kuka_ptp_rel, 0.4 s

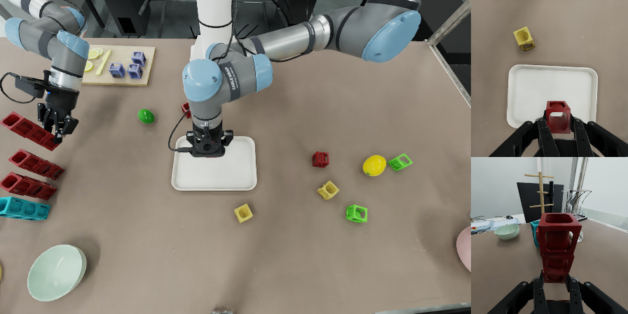R joints 21 -104 115 -74 51 108, 449 -545 110, 71 -42 -57, -51 -86 0, 45. L joints -33 -151 -71 -89 -113 -66, 502 -25 106, -1 0 -100, 0 -100 0, 45. Camera 804 10 700, -41 7 -91, 5 100 5

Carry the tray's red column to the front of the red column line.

R: PTP_REL {A1 -0.36, A2 0.37, A3 -3.28, A4 2.64, A5 -0.16, A6 0.42}
R: GRIP(4.8)
L: PTP_REL {A1 0.15, A2 -1.03, A3 3.10, A4 -2.12, A5 0.10, A6 -0.12}
L: GRIP(5.2)
